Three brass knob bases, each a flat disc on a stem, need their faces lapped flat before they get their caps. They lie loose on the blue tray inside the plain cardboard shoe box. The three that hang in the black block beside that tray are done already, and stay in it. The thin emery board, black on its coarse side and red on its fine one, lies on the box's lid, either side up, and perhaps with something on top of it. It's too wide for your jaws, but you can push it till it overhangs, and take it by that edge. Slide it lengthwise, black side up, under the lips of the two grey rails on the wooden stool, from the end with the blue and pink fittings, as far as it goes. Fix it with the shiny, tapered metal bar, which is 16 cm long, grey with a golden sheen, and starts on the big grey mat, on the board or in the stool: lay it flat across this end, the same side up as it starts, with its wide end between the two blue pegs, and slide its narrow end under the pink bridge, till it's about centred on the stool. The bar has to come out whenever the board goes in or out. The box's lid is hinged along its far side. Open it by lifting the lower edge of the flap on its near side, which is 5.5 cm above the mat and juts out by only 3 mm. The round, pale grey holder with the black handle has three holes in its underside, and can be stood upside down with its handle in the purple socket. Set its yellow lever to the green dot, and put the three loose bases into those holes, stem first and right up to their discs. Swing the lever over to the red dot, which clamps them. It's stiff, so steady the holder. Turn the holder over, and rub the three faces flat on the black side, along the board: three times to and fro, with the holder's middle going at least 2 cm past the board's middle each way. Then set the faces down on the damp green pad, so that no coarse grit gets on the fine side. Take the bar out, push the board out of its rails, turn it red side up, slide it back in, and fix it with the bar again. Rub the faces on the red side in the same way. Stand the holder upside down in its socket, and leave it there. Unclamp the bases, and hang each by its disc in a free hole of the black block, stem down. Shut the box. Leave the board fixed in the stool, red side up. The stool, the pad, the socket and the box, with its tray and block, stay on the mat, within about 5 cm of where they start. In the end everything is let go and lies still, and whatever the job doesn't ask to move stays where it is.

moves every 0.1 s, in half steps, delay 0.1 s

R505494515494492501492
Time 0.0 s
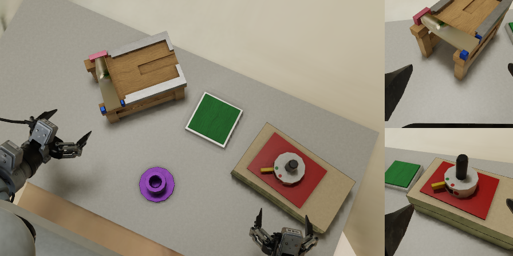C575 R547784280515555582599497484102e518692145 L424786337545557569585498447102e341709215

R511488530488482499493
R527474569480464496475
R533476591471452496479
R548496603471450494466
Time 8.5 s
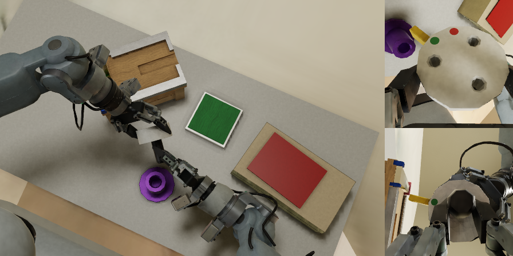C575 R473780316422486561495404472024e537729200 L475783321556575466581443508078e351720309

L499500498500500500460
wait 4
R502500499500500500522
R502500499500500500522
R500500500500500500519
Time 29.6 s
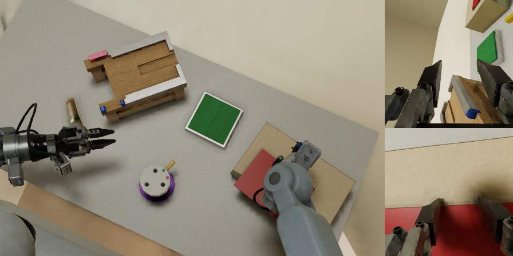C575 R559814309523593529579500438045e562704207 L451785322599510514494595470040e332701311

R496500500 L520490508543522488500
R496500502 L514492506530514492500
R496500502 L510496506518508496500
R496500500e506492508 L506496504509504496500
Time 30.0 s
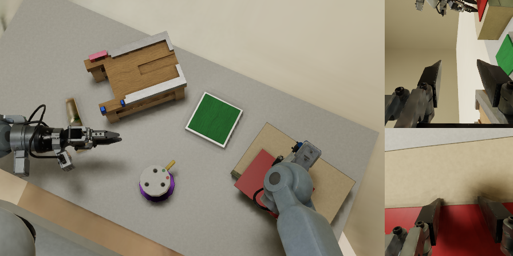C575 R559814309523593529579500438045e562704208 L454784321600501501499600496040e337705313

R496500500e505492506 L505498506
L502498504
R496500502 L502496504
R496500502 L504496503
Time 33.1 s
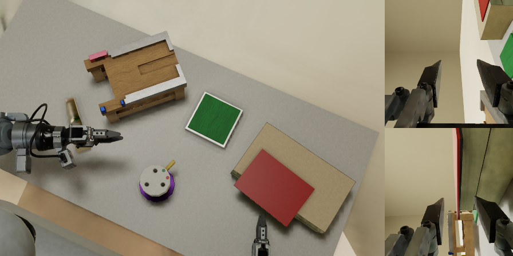C575 R540811278508500600501600500036e530726183 L455783321600500500500600499040e338706313

hold
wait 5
R500500513
R501500529
R501500544500500500494
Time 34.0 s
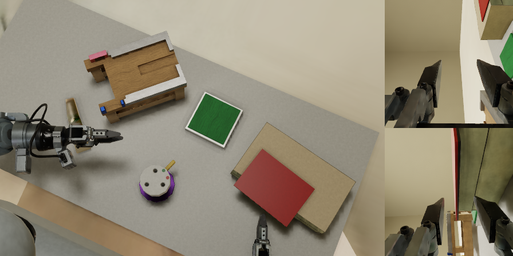C575 R541812279509500600501600499036e529727184 L455783321600500500500600499040e338706313

R501500553500502500494
R503498543502502499481e488512508
R503496530502500499484e487510504
R508500512500502500473
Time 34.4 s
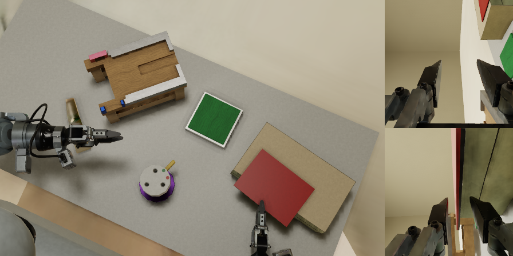C575 R541812287509500600501600500023e529728186 L455783321600500500500600499040e338706313

R505500502500502500481
R500502500500500500491
R500502500498500501495
R500502500498500501495
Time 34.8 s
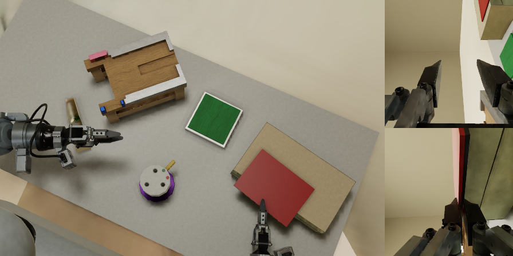C575 R541811288509500600501600500005e528729186 L455783321600500500500600499040e338706313

R498502501500500500495
hold
hold
hold
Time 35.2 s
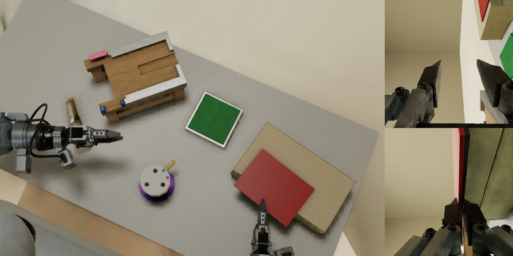C575 R541811288510499600501600500005e528729186 L455783321600500500500600499040e338706313

hold
R495486503
R491470504
R476446510500496500495
R466434517502492499495
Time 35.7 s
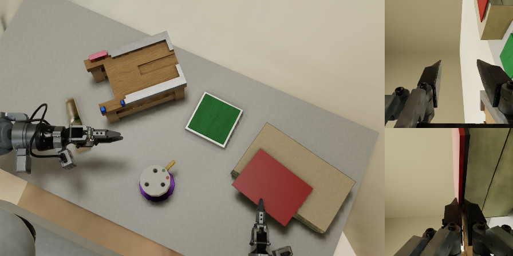C575 R539808289508502600501600498005e530725182 L455783321600500500500600499040e338706313

R430436530503480501495
R400448542503470501495e516480488
R385452547504464503495e513490498
R391452549504466503495
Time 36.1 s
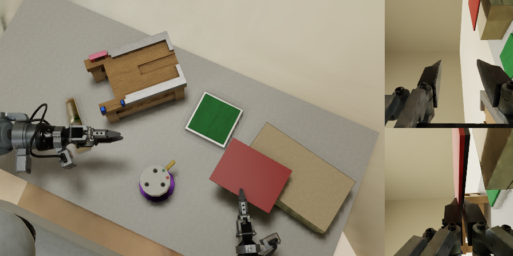C575 R523799294492502600501600499005e535720179 L455783321600500500500600499040e338706313

R393452550503464501495
R386454549503462501495
R388454548503462501495
R388454548503464501495e506510526
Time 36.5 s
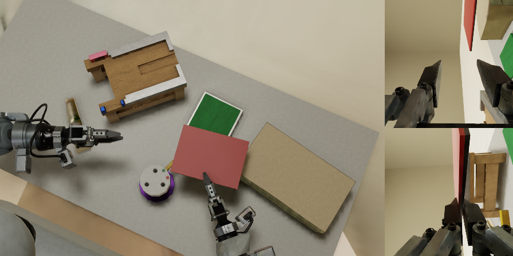C575 R500792303466502594501600499005e539719183 L455783321600500500500600499040e338706313

R408458543503470501495e500514522
R425462539504476503495
R453472527504484500495
R469480518503490501495
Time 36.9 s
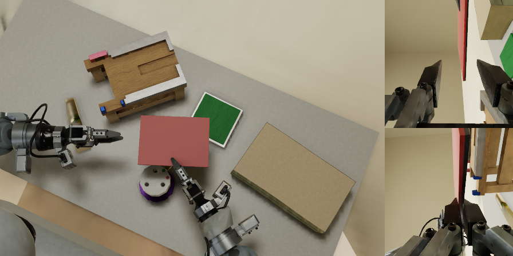C575 R482786311447501585501600499005e540722188 L455783321600500500500600499040e338706313

R484490508
R493492504
R496494502
R498494501
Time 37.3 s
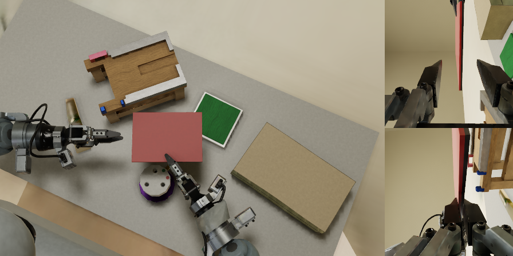C575 R479785312445501583501600500005e540722189 L455783321600500500500600499040e338706313

R498494501
R498494501
R498494501
R498494501
R498496501
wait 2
L515502499500500500493
L531502500500500500493
L547500501500500500492
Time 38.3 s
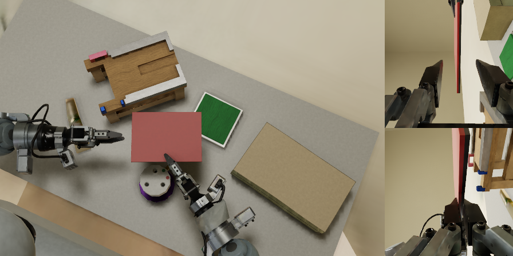C575 R479784312444500583500600500005e540722189 L456784321600500500500600499036e339707313

L555498504
L546496502500500500483
L530496503500500500485
L514500506500498500474
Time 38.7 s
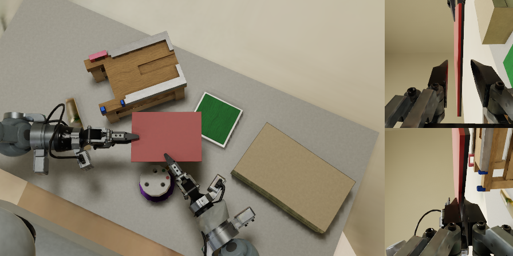C575 R479784312444500583500600500005e540722189 L466784320600500499500600499022e342709314

L506500504500498500481
L499500503500500500491
L499500503500500500496
L499500503500500500495
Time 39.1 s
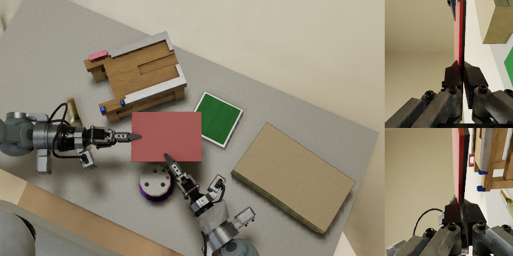C575 R479784312444500583500600500005e540722189 L467784321600500499500600499005e343710315

L499500503500500500495
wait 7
R500500500500500500525
R500500500500500500525
R500500500500500500520
R502502499499500498507
hold
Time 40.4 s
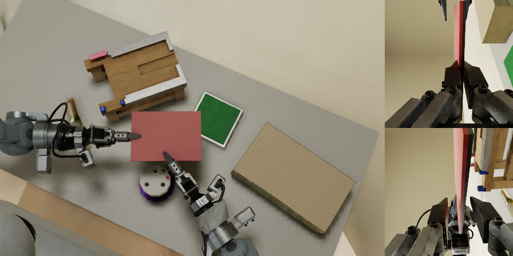C575 R479784312444500583500600500028e540722189 L467784321600500499500600499005e343710315

hold
R502504499
R502504499
R514502482 L498498501496498502495
R526502467 L495496503495498503495
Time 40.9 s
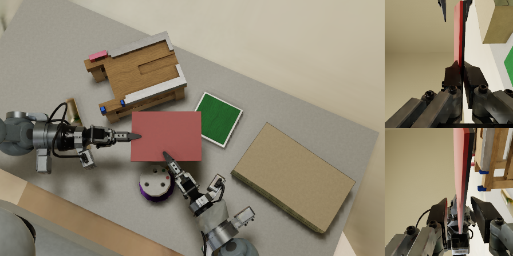C575 R479783312444500583500600500029e540721189 L467784321600500500500600499005e342709315

R550512448497508499500 L480482510470492512495
R568516438493514499500 L469470518449486523495
R592540442484532499508 L463452516441484525495
R608552456479548499508 L466444512435482523495
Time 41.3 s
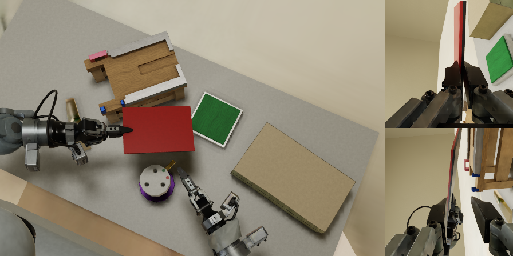C575 R491786302452503588501600497030e542716182 L461782326599515507487595472005e334699314

R606560457477552498511 L465446510435482517495
R609558460474552497508e462484441 L464452513435480512495
R612558461474552497511e457490445 L461464517434478506495
R615554461477556498508 L460470518434476501495
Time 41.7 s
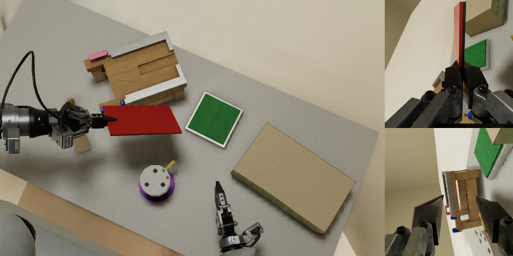C575 R514798295487520597498598480042e538712172 L453774332594532510485567427005e324683312

R612556461477554498510 L456482519434472497495
R608554462478554500507 L455486522436470491495e481476480
R598548468479548499510 L452498519434470488495e484484481
R582540473484540499507 L449502523434468488495
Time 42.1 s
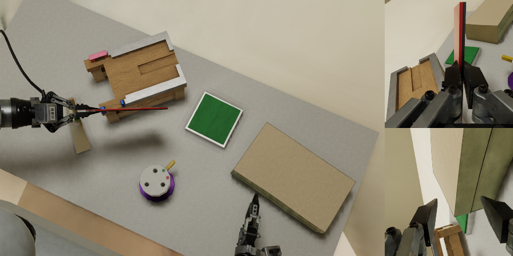C575 R538810288525536590488593466053e530713166 L444771339593534514506522403005e319675309

R558526483490526498505e465518493 L446510522436470487495
R537518489493516499500e472514494 L448512521436472483495
R522510489496510500500 L445522520436472483495
R508504494 L444524523436472483495
